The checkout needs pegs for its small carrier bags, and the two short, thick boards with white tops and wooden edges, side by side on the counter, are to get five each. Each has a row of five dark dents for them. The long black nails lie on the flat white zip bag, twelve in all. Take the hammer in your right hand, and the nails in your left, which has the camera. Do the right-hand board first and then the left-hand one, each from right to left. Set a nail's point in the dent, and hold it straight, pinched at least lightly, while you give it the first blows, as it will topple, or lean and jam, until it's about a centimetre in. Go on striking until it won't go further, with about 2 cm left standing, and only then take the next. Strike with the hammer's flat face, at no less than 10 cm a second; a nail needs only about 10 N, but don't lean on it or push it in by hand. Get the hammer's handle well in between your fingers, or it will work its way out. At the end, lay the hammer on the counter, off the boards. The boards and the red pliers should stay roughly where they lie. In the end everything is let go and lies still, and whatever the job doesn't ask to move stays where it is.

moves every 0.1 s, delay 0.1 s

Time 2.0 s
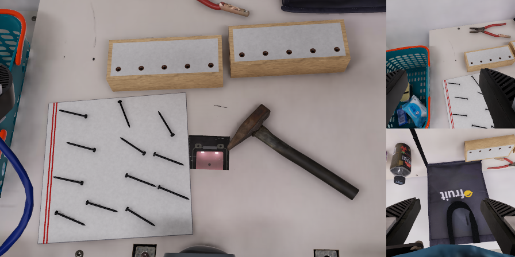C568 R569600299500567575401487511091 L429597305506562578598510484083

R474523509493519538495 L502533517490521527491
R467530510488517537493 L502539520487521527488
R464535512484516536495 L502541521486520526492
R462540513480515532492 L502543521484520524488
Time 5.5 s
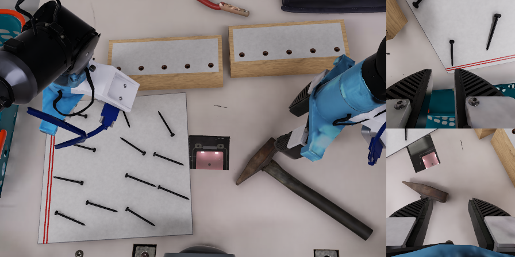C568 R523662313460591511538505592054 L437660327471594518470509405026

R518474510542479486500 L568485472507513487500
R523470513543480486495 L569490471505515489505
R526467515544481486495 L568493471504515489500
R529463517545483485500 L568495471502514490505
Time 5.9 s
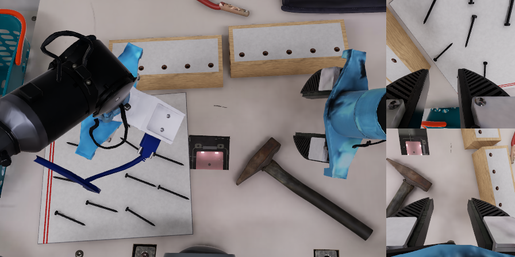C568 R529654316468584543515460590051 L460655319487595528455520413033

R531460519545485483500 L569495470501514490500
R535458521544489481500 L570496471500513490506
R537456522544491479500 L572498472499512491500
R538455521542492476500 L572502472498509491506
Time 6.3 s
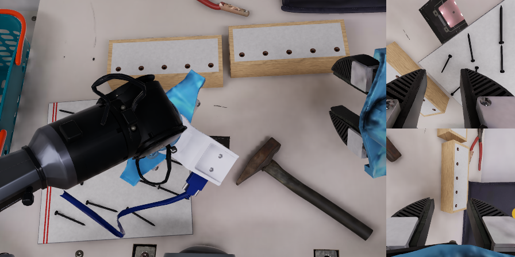C568 R540643321473562573493423563050 L482654309501595531441525424040

R538454520541493473500 L572504471497508492500
R535456518539493469500 L571507471496505492505
R533457517537493466500 L571509471496504492500
R525463513532492466500 L565515473495500492500
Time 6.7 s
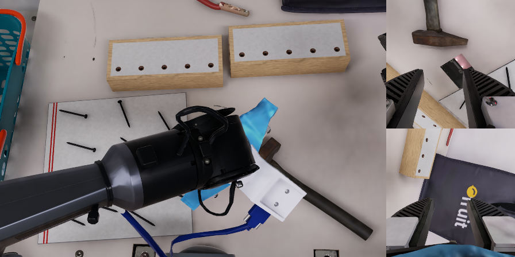C568 R555631328483534593466410527050 L506656299510595528434528430046

R517470509527490466500 L558519476494497493500
R505482505519490472500 L540520483493494495500
R498491501513491479500 L524519489493493496500
R495495499507493487500 L511511495495494497500
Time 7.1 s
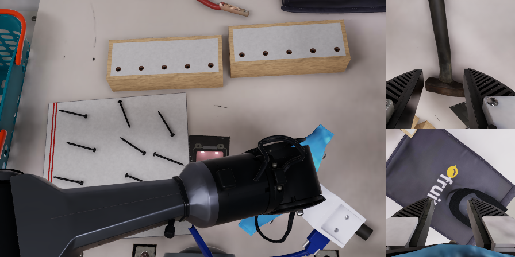C568 R562622332484514598437422501050 L522663292514596523435527429047

R496497499504495493500 L506504497497496497500
R495499499502497496500 L504499499499497497500
R495499499502497497500 L504498500499497497500
R496498499502498498500 L503498500499497498500
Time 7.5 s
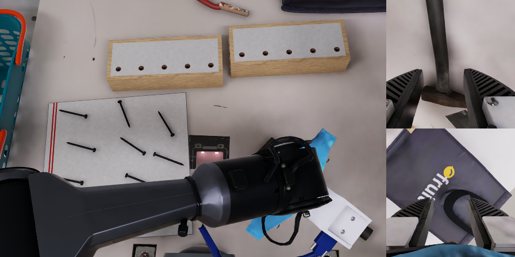C568 R562622332481512598432427496050 L524665291514597521437525427047

R495498499501498498500 L503498499499498498500
R496499499 L502498499
R497500499
hold
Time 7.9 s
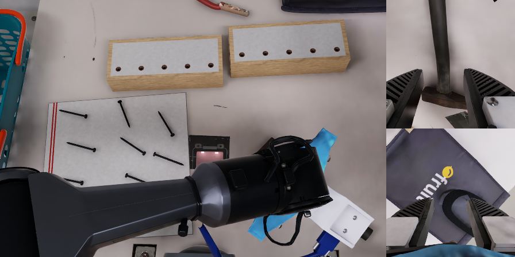C568 R562621332481511597431427495050 L524665291515597521438526426047

hold
hold
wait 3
L502506503
L504513505
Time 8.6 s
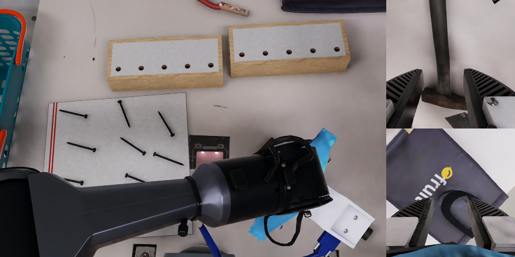C568 R561621332480511597431428494050 L525665291516597521439526425047

L505521506500499500490
L505527507500499501490
L502527506499499502490
L499524505500499502495
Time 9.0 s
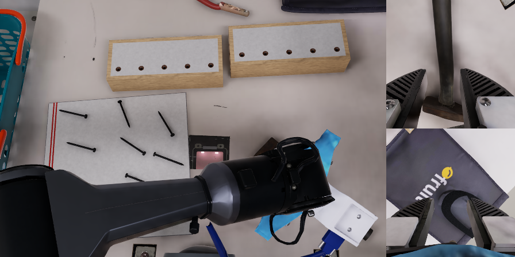C568 R561621332480512597431428494050 L527670292517596520440527425037

L498518504500499502495
L497513503
L497510502500500502491
L497509503500500502493
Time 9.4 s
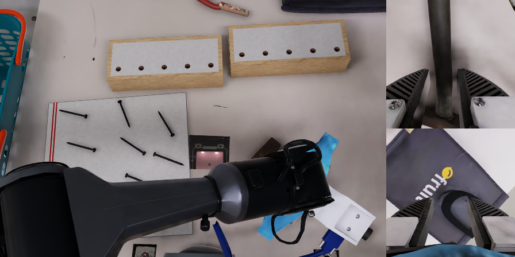C568 R561621332480512597431428494050 L528674292517597520440526424030

L496509502500500502472
L496508502500500502475
L496507502500500502481
L496507502500500502481
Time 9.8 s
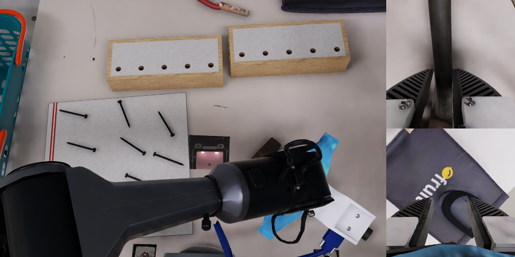C568 R561621332480512597431428494050 L528674292517596520441526424020

L496507502500500502481
L496507502
L496507502
L496506501
L496506501
L496506501
L496506501
L496506501
L496506501
L496498502501500500490
L496490502501500498490
L493475502497496493490
L491460502494493489490
L491444502490489483490
L496432501488488479490
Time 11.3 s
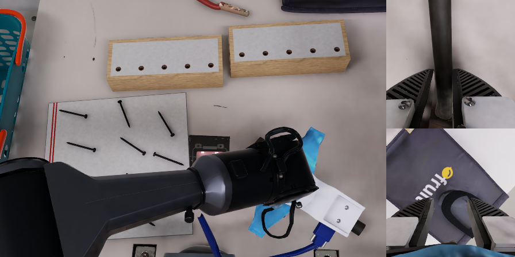C568 R561621332480512597431428494050 L524672293519597516447524419020

L496429500487487476490
L494431500487487476490
L492435499487487476490
L491436499487487476490
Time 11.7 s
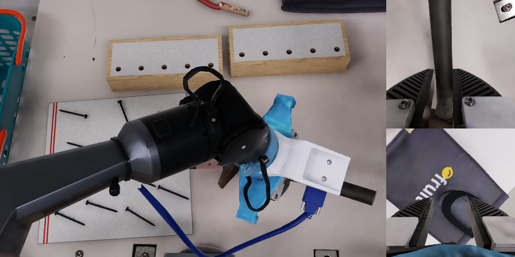C568 R561621332480512597431428494050 L520655294537593505467519408020

L491437498487488474490
L491437499488488473490
L491437499489488473490
L492437499489488473490
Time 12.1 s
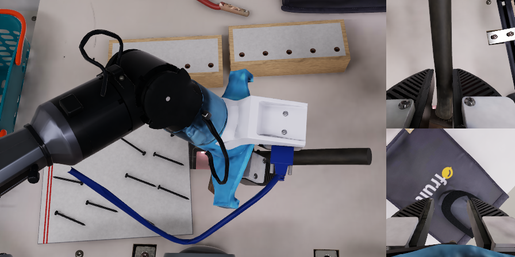C568 R561621332480512597431428494050 L515641295557582498487507401020

R492495497503496498500 L491438498490488472490
R483490494505492496500 L491438498491488471490
R467483486509485492500 L491439497493488470490
R454478479512479489500 L491438497494488470490
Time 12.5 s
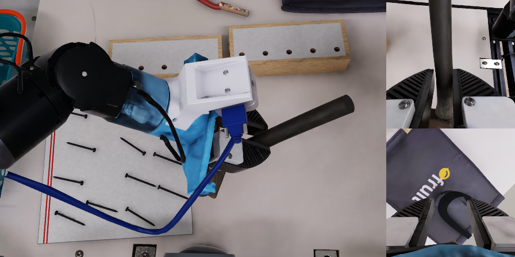C568 R560620331478511597429430492050 L510630296573568499503495400020

R445477473514475488500 L491439497494488469490
R442479468513473488500 L491439497495489469490
R443484464512473488500 L493443496496491470490
R444487461512472487500 L494445496497492472490
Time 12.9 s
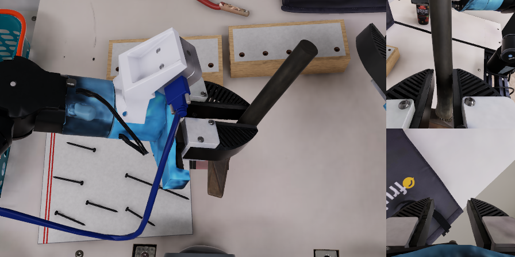C568 R542613323452503588426445461050 L505617298590543509519479404020

R447489458511472488500 L497453494499496477490
R449491455511471488500 L500459493500498481490
R453494452509471489500 L502466491502501486490
R456496451508472489500 L503470490503502490490
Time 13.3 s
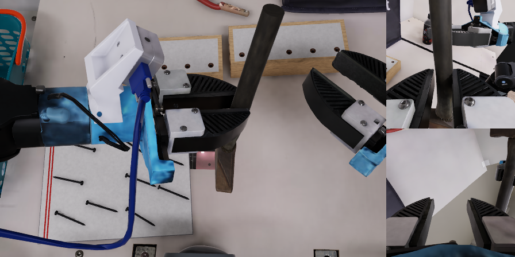C568 R524611310428503569436462434050 L504610299595527515524469408020

R463498454507474490500 L502472490504503492490
R470500458506477491500 L502473491505503493490
R479500468504483494500 L503473491505503493490
R486499477503488496500 L503473490505503493490
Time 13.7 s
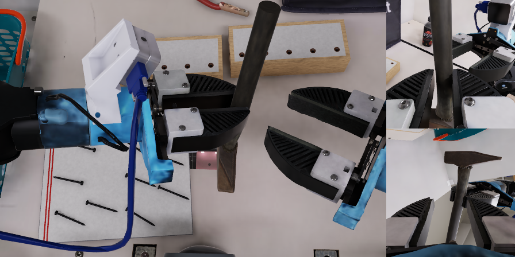C568 R512612295412509546453474415050 L504609299595526516524468408020

R492497487501493499500 L502477491504503494490
R496496494500496500500 L502483495503502496490
R498495498 L501491497
R499495499 L501497500
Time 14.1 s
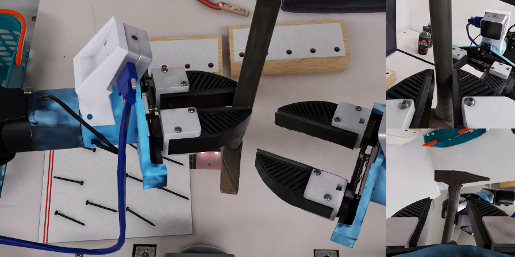C568 R510613291409511539459477412050 L504604297597520514520470407020

R499496499
R499496500
R499497500
R500498500
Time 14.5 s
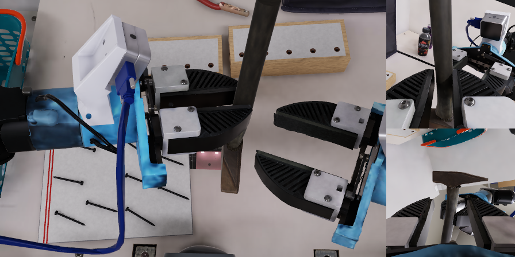C568 R509612290408511538460477411050 L504603297597519514520471407020

hold
hold
hold
hold
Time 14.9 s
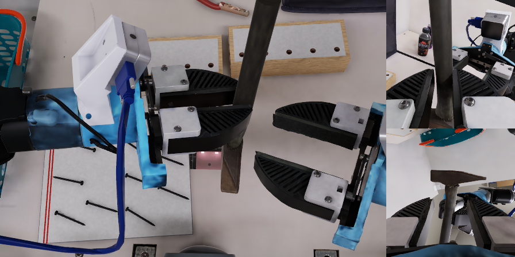C568 R509612290408511537461477411050 L504603297597519514520471407020

R496500502496499504500
R492500503492497509500
R486501505492496509494
R482503505494496507494
R480505505497498503492
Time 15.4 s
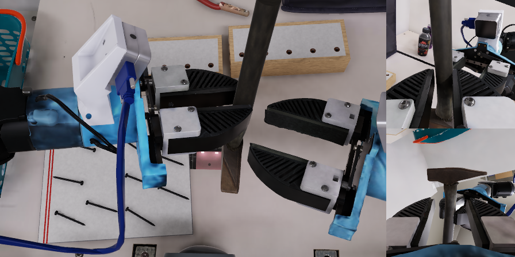C568 R506610291406505534466469411046 L504603297597519515520471406020

R481506507499500501495
R486507508499502499492
R489507508500502499494
R493507505500502499492
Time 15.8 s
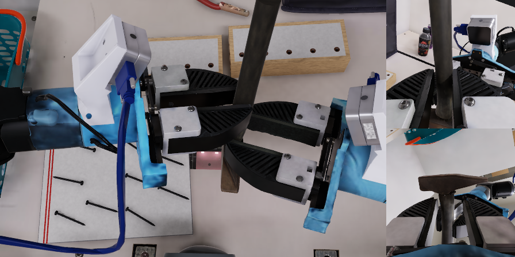C568 R500612292405504532469465412037 L504603297597519515520471407020

R496508503501502499494
R499509502500502499493
R500510501500501498495
R500511501499501498472
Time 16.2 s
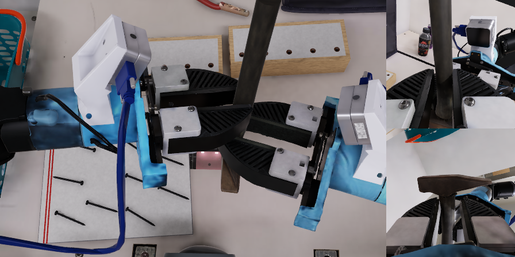C568 R499612293406503533468466411027 L504603297597519515520471407020

R500510500499501498474
R499508498499500498482
R499509498499500498482
R499509498499499498482
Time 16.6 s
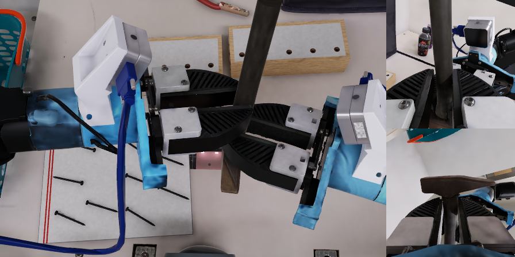C568 R499613294406503534467466412020 L504603296597519514520471406020

R499508498
R500507498
R500507498
R500506498
R500505498
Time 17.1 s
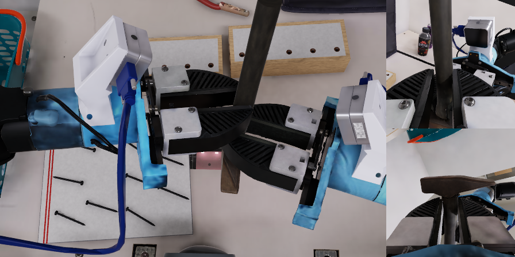C568 R499613294406503534467466412020 L504603296597520514520471406020

R500504498
R500503499
R500503499 L500498500
R500502499 L500498500500500500526
R500502499 L500498500500500500526
L499499500500500500520
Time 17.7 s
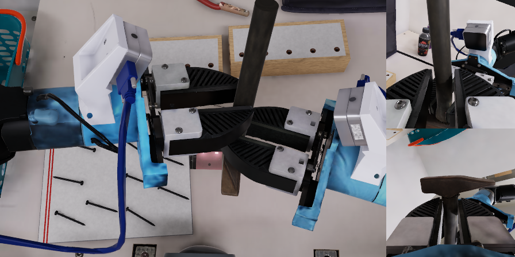C568 R499617293406508533467465412020 L505602297597518515520471406033

R499480504503502505490 L499510498
R498471505504502508490 L499513497499501503500
R499474504504501507490 L499513497499501503500
R500481502503501505490 L499511498499501503500
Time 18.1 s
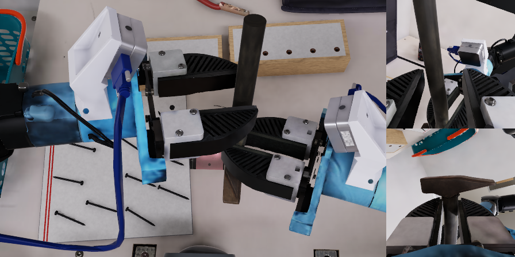C568 R499619293406510533466464413020 L505600297597517515520471406044

R500489499502500503490 L500507498
R499495498 L500503499
R499498499 L491500498502497500500
L481497498504494499500
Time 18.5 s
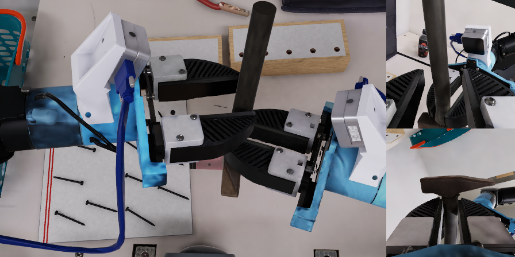C568 R499616293406506534466465413020 L504602297597519515520471406044

R502500499498500502490 L469501502513491508500
R504500499496502503490 L461507506521490517500
R511502503490507508490 L460520512524493528500
R518505508485512511490 L463531516523497535500
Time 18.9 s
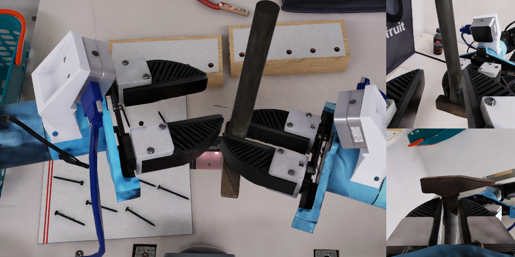C568 R499614293406504534467464413020 L494603297593525527531488405044

R527508517481517514490 L469538519520503539500
R533510525479520515490 L472541521518508541500
R539512533479522515490 L476544524514513541500
R541514537479523514490 L480547524511516542500
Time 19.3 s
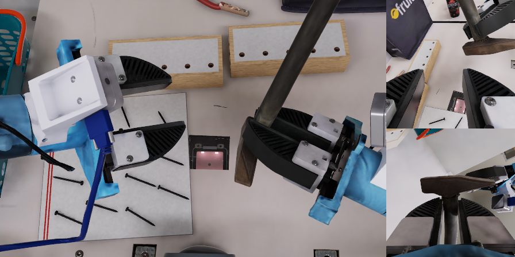C568 R507615298414496550461443428020 L483615302577555533523523406044

R543516538480523514490 L484549524510518541494
R543516539481523514490 L486549524509520540494
R544517540482523514490 L487546524509522539492
R544520542482522514490 L489546524509524538495
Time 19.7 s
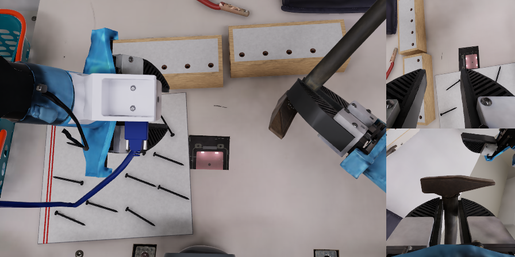C568 R521617310431494572457424452020 L478632309551582525488535407038

R545522543481522514490 L491546522509525538493
R545523542482521514490 L492546521508527538495
R544522542483520515490 L494544521508528537493
R543520543485520515490 L495543521507528536495
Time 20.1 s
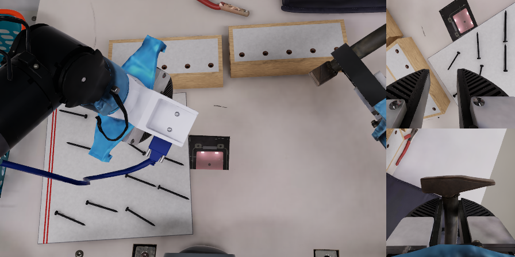C568 R537623324454500589463409480020 L475648315518596522448528420030

R542520543486520516490 L497540517506527533493
R541520543486519516490 L498537515505526531495
R539523540487519518490 L500527511503521523500
R537525538487519519490 L501519509503516516500
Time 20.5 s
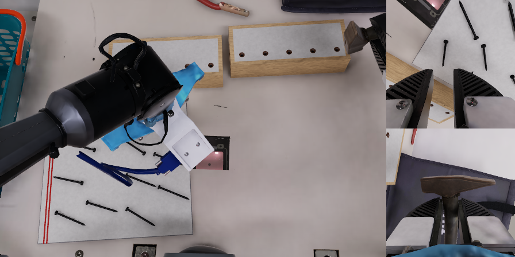C568 R552629338476508597480402503020 L473662319490596526420508440022

R529526530489517519490 L503509506502510508500
R523526523490515518490 L504504504501506504500
R512521513492510514490 L504503503501504502500
R503516507494506510490 L504502503501503501500
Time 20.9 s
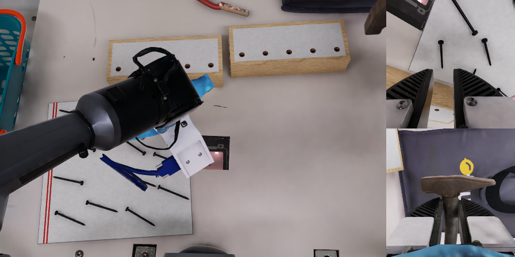C568 R563637348496516599505402517020 L473665320483594529415501448022

R497509502497501505490 L504501503
R495504501 L504502502
R494502500 L504501502
R494502500500497498490 L503500502
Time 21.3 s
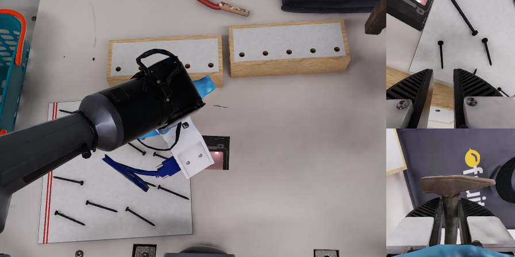C568 R565640349500520598514403519020 L473665320482594529414500449022

R494502500500497498490 L502500502
R495502500500497498490 L502499502
R495501500500498498490
R496500499
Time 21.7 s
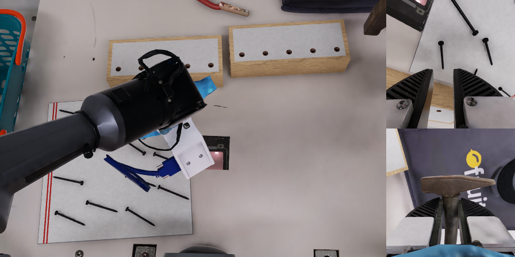C568 R564640349499520598513403520020 L473665320482594529414499450022

R498499499
R499499500
hold
hold
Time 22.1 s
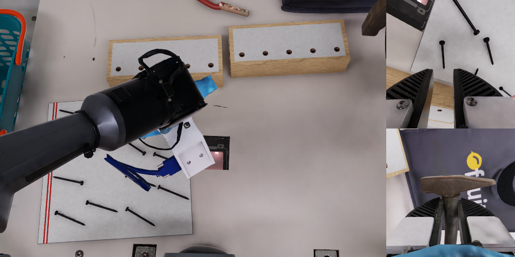C568 R564640349498520598512403520020 L474665321482594530414500450022

hold
hold
hold
L500507500
L501514500
